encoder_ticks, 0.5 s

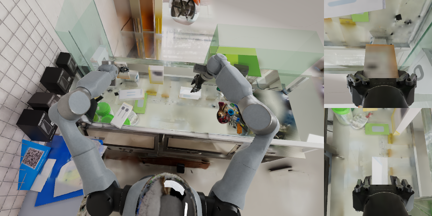R joints -130 -72 74 56 62 -17 -64, 659 -132 121, 14 27 -95, 99 -5 13, 54. L joints 126 61 -47 -66 29 -18 8, 786 361 100, 67 3 -74, -5 100 0, 90. Camera 43 18 1038, 44 3 -90, 9 -100 1
571,1228,2886,2684,2758,1859,1320,54,3483,2746,1517,1298,2372,1846,2135,90

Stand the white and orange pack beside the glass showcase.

571,1228,2886,2684,2757,1859,1320,55,3493,2747,1520,1301,2379,1847,2130,50
